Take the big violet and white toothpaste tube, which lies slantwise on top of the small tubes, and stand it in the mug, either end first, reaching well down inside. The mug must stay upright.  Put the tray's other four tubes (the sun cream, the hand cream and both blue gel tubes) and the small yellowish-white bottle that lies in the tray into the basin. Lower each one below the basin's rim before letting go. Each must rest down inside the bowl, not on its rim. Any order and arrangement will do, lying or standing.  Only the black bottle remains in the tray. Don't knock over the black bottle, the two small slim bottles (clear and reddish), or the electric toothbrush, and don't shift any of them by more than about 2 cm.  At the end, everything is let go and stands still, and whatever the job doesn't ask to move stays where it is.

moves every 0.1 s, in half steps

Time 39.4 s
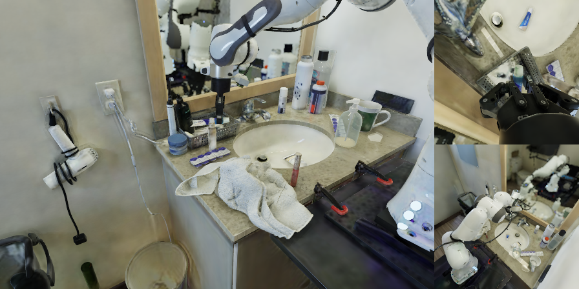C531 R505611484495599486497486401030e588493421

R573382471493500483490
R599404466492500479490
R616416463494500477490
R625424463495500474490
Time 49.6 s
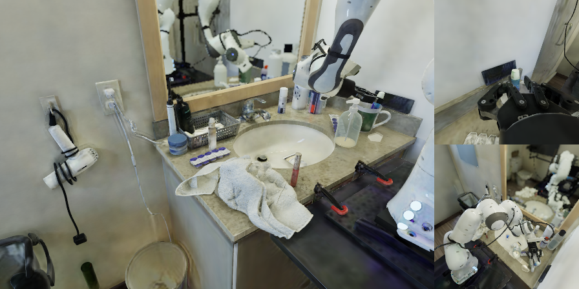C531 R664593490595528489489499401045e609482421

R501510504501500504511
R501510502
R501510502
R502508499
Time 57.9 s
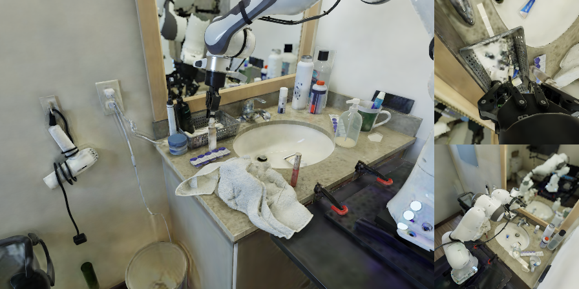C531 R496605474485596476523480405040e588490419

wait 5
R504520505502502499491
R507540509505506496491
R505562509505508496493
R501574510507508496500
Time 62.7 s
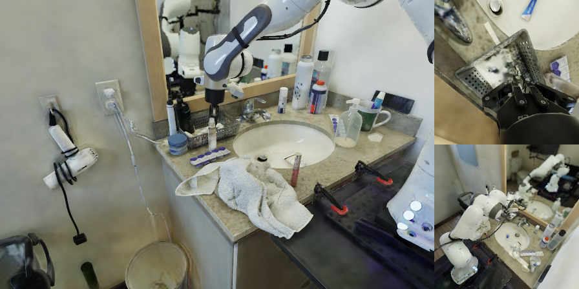C531 R499618478493599492502492400017e582491416

R556370478499504502490
R567398456499506502490
R580442438499508502490
R586474428499510502490
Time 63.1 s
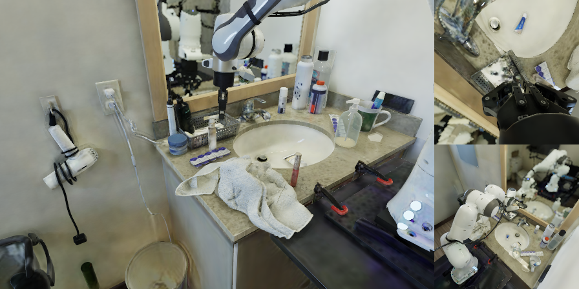C531 R509604475494600493498492400017e588479410

R584490429501512504490
R581494432504514505490
R579494434504516505490
R578494439505516505490
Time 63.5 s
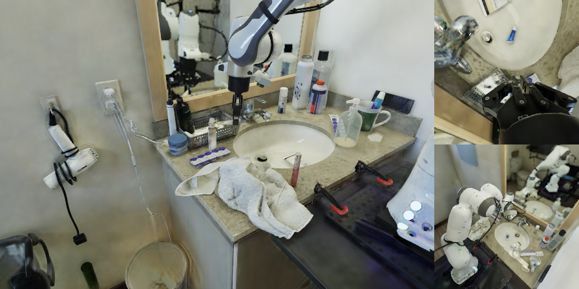C531 R522606465495600493492493401017e594470404

R578500443505516505490
R574506446505516505490
R570520453505516505490
R568532460507516504490
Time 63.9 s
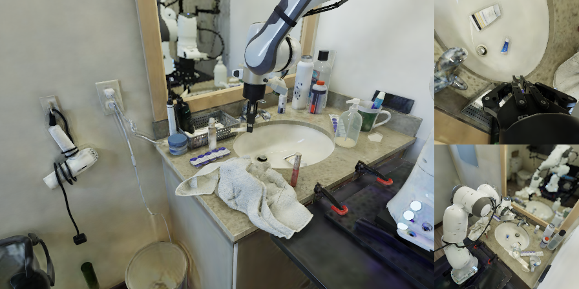C531 R534610457495600495484494401017e598465400

R558546471507516504490
R552556477507516504490
R540566487507514504490
R528576496507512502490
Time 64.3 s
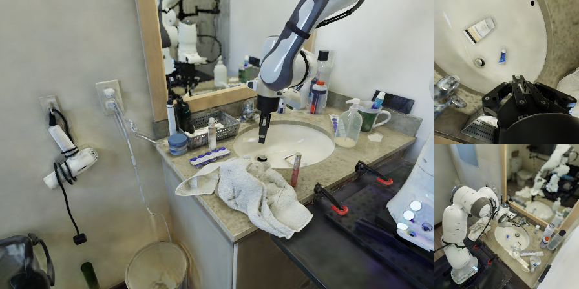C531 R545619452494600497476496403017e598466400

R516588504505510503490
R507598509505510503490
R503602512505508503490
R502606514505508503490
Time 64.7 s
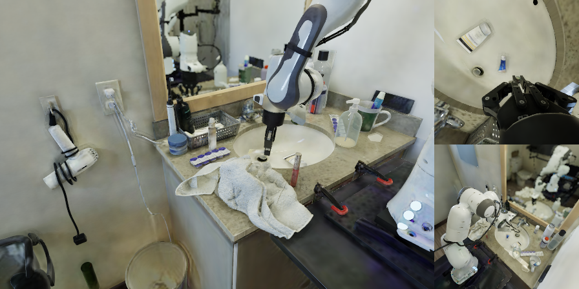C531 R550631451495600499470497405017e595472406

R500604516507508502490
R495594520507508502490
R489580522505506503490
R482568524505504503490
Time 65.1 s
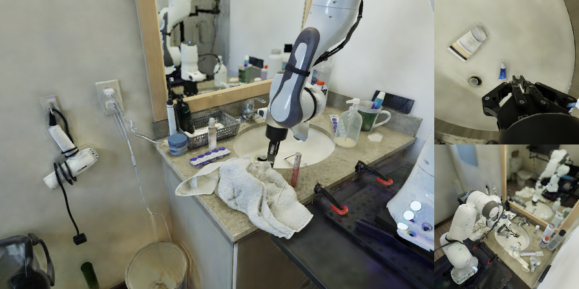C531 R554644450495600500465498406017e590480412

R478558525505502503490
R476550527505500505490
R475544523505500505490
R477538523
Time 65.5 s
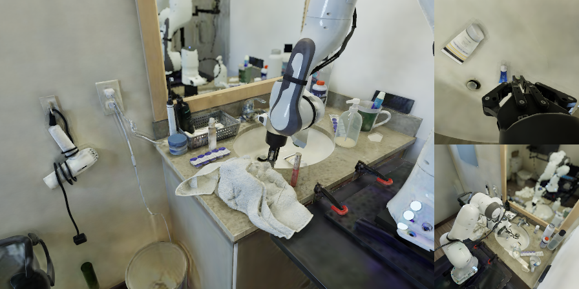C531 R554649450495600501464499407017e588484415

R477530523
R477528521
R475528522
R474530520
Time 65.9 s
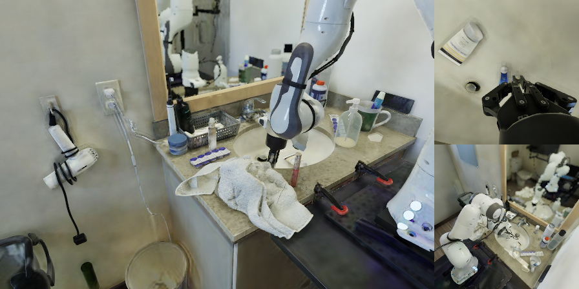C531 R554652450495600501464499407017e587487416

R474530520
R474526520503498503523
R476520519503498503523
R477516521503498503523
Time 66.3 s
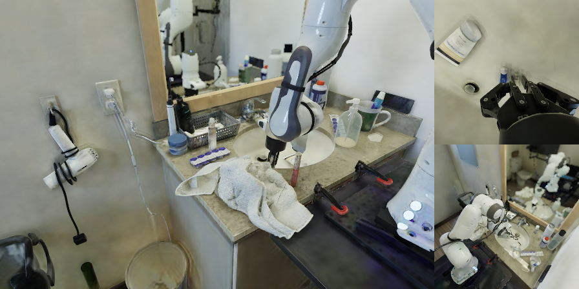C531 R554654450495600501464499407031e586488417

R477512521503498503513
R476512519
R478512519
R479512514
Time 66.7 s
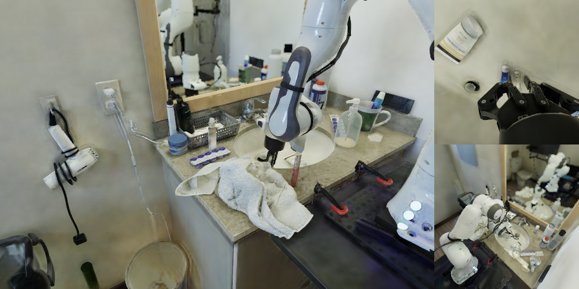C531 R553654452495600501464499407039e586489418

R486510508
R491508505
R494504500
hold
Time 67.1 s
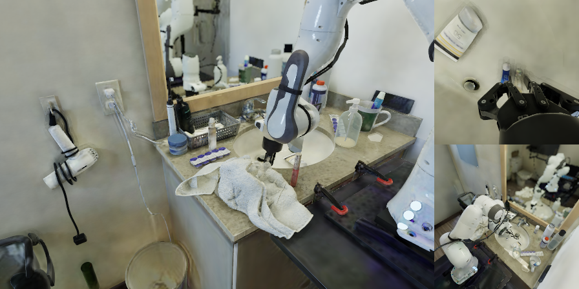C531 R552656453494600502465500406039e585491418

R499496498
R499494498
R499494498
R499494498
R501494498
R501494498
R502494499
R502494499
R502494499
R502494499
R503496497
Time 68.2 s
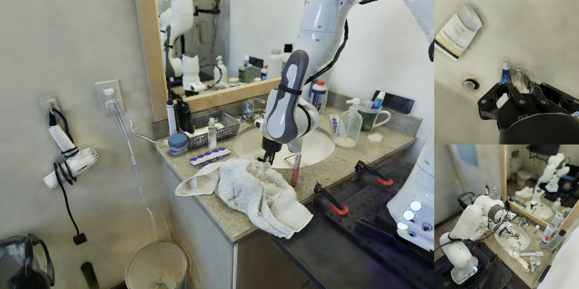C531 R551656453494600502465500406039e585491418

R503496497
R505498496
R505498495
R501468496
R498438499498502501500
R478396504495508504500
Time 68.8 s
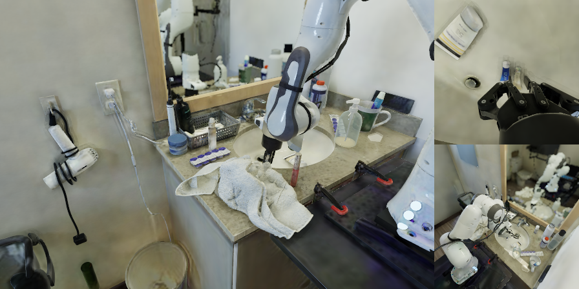C531 R550652453493600502464500407039e587488417

R465366508489512505500
R451346511485516506505
R446340513481520507505
R439346513481522507507
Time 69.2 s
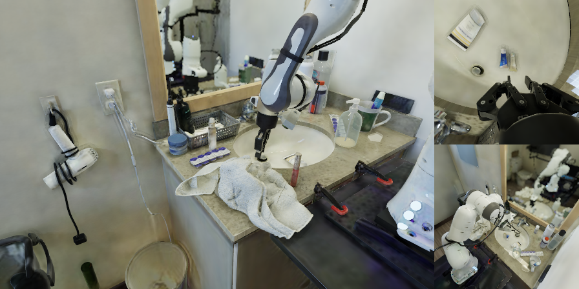C531 R542631456489599497457493410044e595475411

R430354515479522508500
R425380521481520507500
R422404526481518507500
R419430531482518509500
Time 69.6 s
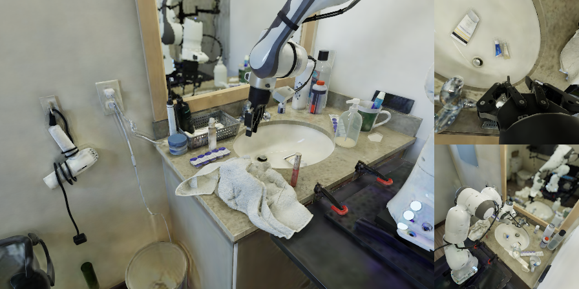C531 R533612459485599492449485415047e600467404

R416446534482516509500
R410460542482516509505
R405468547482516509505
R396482552482516509510
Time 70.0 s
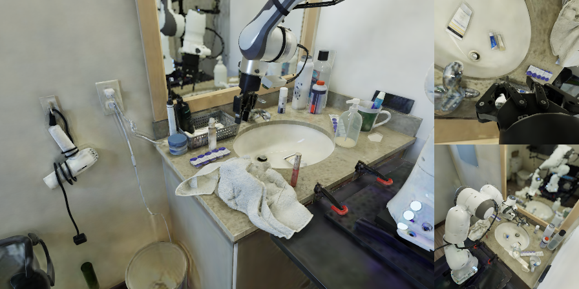C531 R524603464481597488443479420052e600468404

R390494553482514511506
R385504555482514511505
R383508556482514511500
R379514550482512509500
